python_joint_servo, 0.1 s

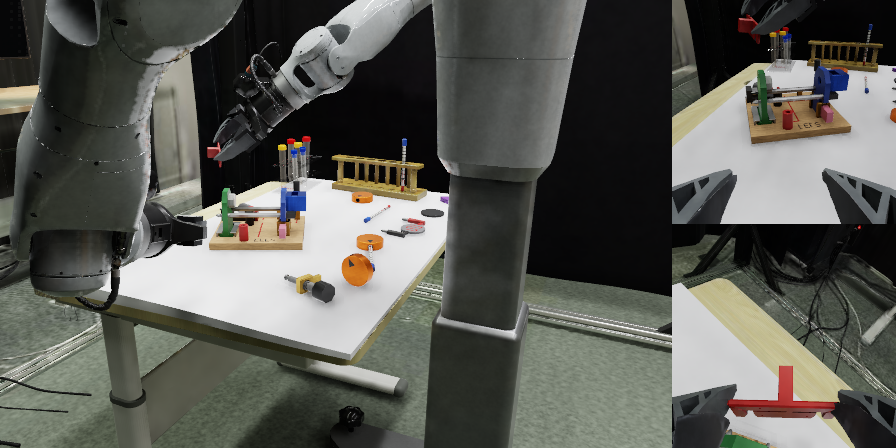R joints -13 -36 -25 -104 71 9 -23, 504 -119 178, 69 38 -62, 63 -74 25, 59. L joints 34 -39 22 -66 -69 -43 -41, 399 130 119, 25 -93 -27, -97 -26 -1, 49. Camera -139 736 389, 41 -85 -32, -90 -43 0
right.servo_j([-0.225, -0.637, -0.442, -1.817, 1.248, 0.155, -0.396])
right.gripper.move(0.059)
left.servo_j([0.586, -0.676, 0.390, -1.143, -1.198, -0.756, -0.711])
left.gripper.move(0.049)

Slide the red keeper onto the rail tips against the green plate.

right.servo_j([-0.267, -0.675, -0.388, -1.774, 1.411, 0.153, -0.424])
right.gripper.move(0.018)
left.gripper.move(0.050)
